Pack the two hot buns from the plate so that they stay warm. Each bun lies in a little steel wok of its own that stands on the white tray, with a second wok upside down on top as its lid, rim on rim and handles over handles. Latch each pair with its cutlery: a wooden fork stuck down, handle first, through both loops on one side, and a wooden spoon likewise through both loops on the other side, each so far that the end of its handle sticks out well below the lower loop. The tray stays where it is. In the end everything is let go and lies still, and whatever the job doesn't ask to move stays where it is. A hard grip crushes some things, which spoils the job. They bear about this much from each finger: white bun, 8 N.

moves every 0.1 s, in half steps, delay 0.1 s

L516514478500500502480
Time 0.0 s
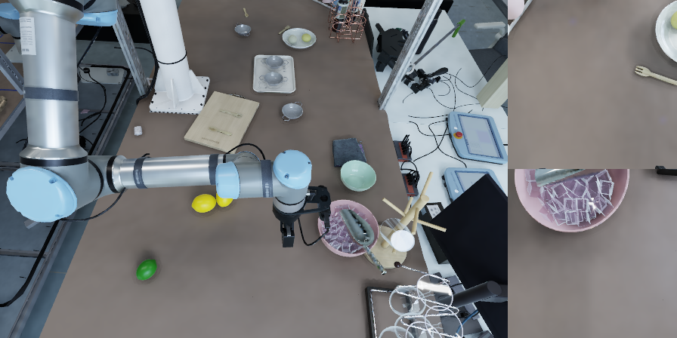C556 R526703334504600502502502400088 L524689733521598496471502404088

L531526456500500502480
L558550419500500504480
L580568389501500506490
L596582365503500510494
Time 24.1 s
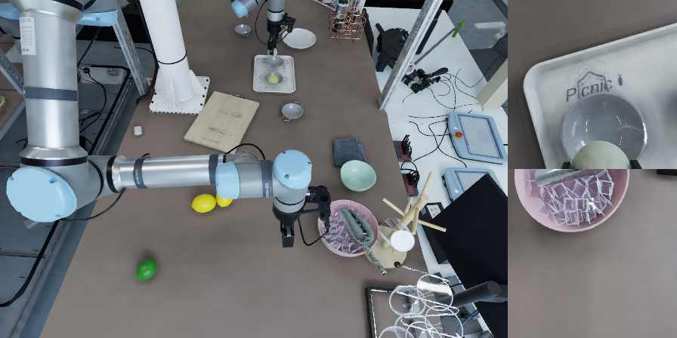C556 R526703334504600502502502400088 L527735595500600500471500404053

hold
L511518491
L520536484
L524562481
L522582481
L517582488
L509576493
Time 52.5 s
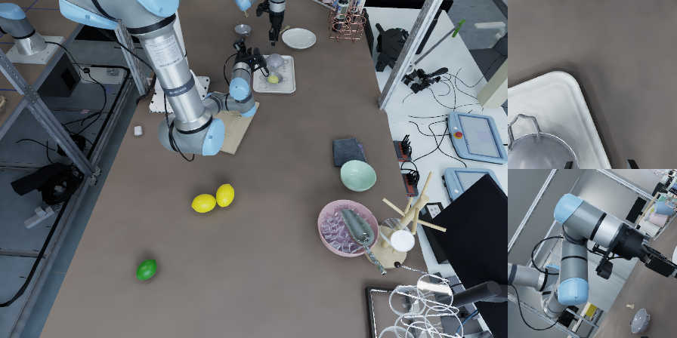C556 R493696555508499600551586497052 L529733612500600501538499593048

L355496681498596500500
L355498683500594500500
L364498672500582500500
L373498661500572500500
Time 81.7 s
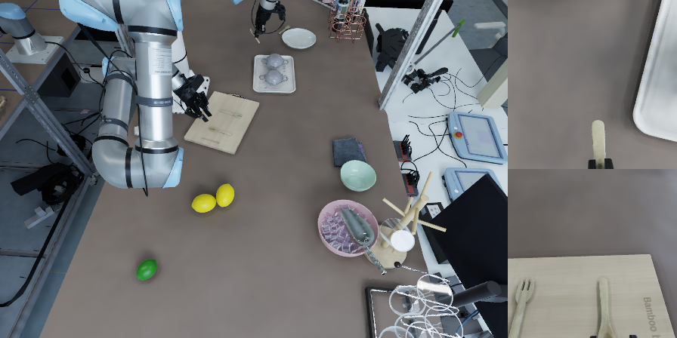C556 R454735474555580478464500407032 L506728618473596511512515402010

L520504349472536505490
L515520384480526504490
L510522424488516503490
L505518455494510503490
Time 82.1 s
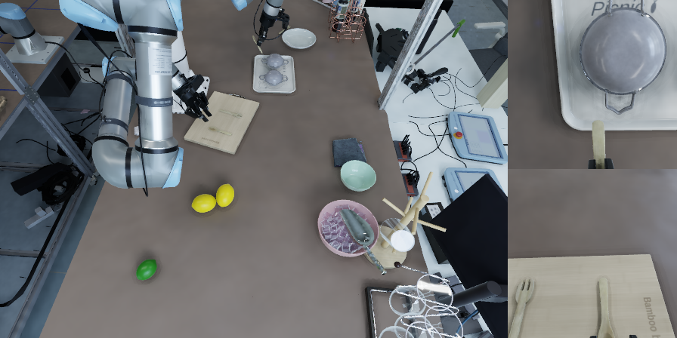C556 R454735474555580478464500407032 L508728599471596504495503400010

L501512476496504500490
L500506486
L499504492
L499502494
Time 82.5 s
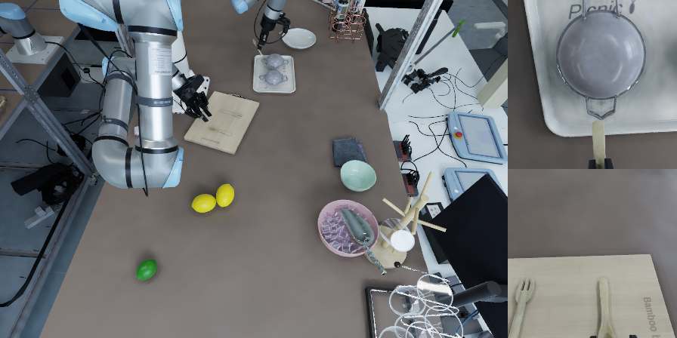C556 R454735474555580478464500407032 L509729595471596503492500400010

hold
hold
hold
hold
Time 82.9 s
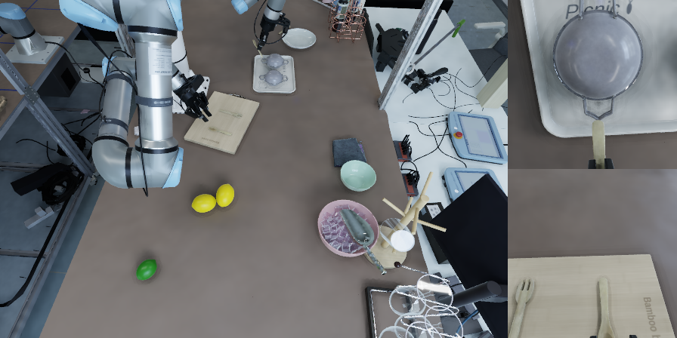C556 R454735474555580478464500407032 L509730595471596502492500400010

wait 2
L510520499500502500490
L520538498498504502490
L528554497
L534564496
L530560497
L528552497
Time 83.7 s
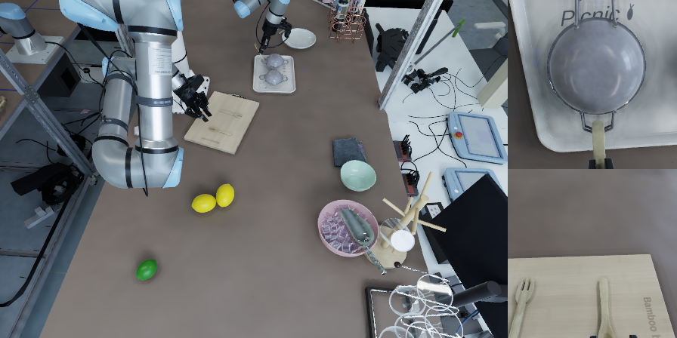C556 R454735474555580478464500407032 L512735594470596502491499400010

L520536498
L512524499
L506512499
L502506500
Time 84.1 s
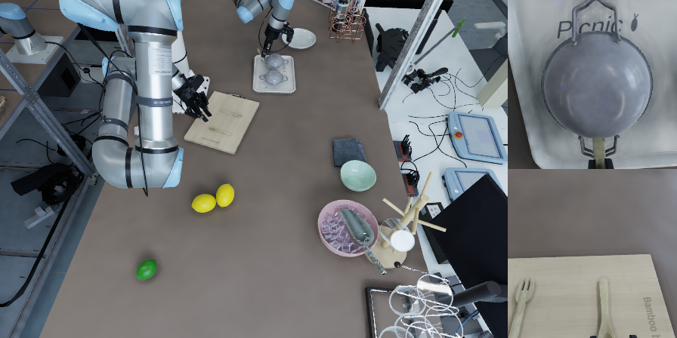C556 R454735474555580478464500407032 L514740594470595502491499400010

hold
hold
hold
hold
L500500500500502500516
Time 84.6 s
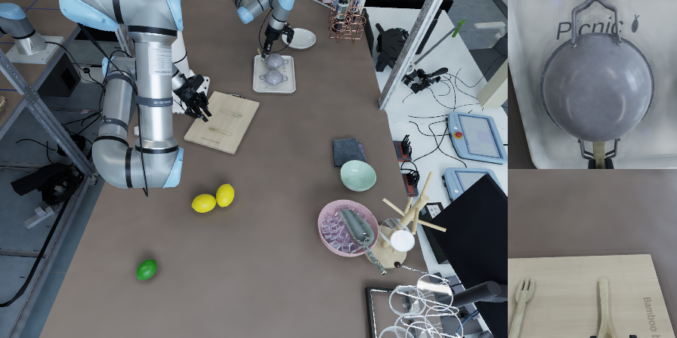C556 R454735474555580478464500407032 L515741594470595502491499400010

L500500500500500500516
L500500500500500500516
L500500500500500500516
L500500500500500500508
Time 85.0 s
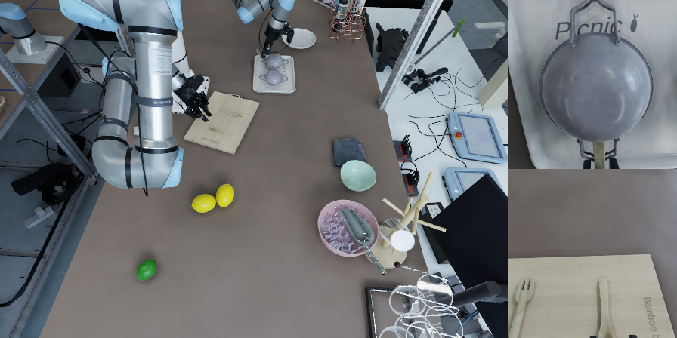C556 R454735474555580478464500407032 L515741594470595502490499400022

hold
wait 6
R523514493 L504470502
R547526485 L510440503
R570550476 L529420545498488500500
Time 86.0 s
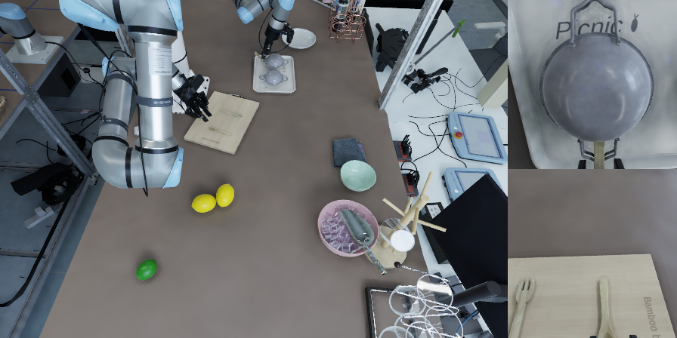C556 R455735474555580478464500407032 L515740594470595502490499400026

R585568471 L548410587496478498500
R572574474 L561432636496462500500
R556576480 L567456672494450501500
R535556486 L571480691492438503506
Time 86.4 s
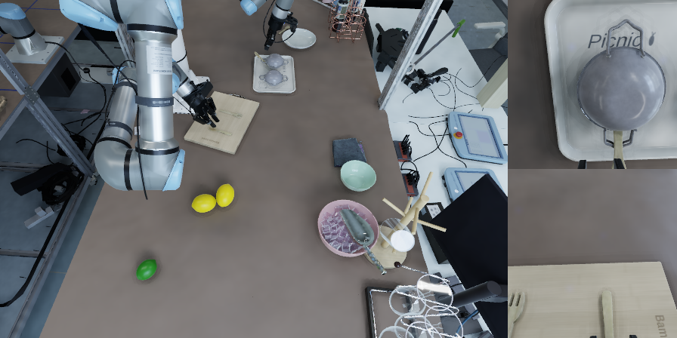C556 R462741471555580478464500407032 L518732600470595500496498400026

R521538492 L570498702492430505506
R511522495 L571510709493424509506
R506510497 L572514711491420513506
R504506498 L570518714492420515500
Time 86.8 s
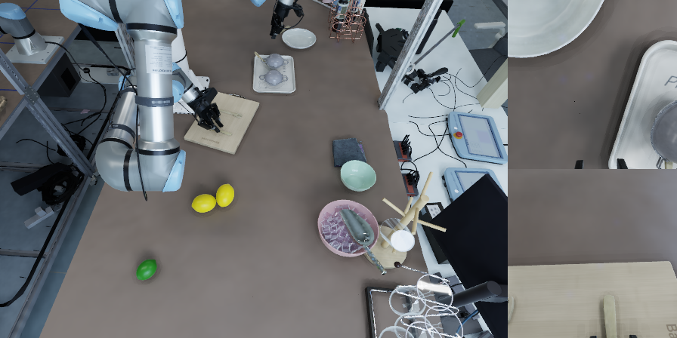C556 R466748470555580479464500407032 L527730623470595489522496402031

R502502498 L570518714492420519500
L570520716492424519500
L570520716492428521500
L564518702492438519500
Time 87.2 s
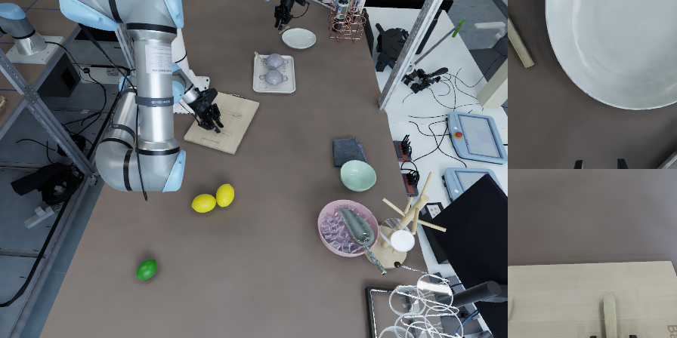C556 R466748470555580478464500407032 L537733652470592474556496417032

L561516688494446519500
L550512658496458515500
L542510630497468510500
L530506587497480506500
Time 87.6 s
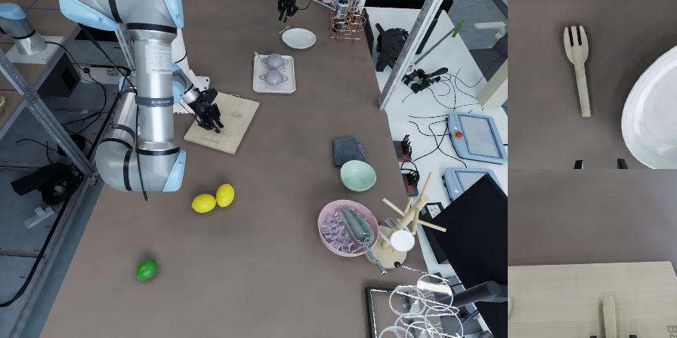C556 R466748470555580478464500407032 L543735672470589466573499431032

L518504554498488504500
L511502529498494502500
L506500515
L503498508
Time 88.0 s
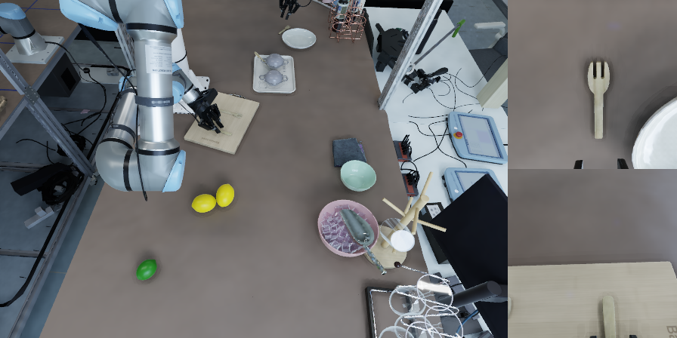C556 R466748469555580478464500407032 L546736682470588462578500438032

L502498504
hold
hold
hold
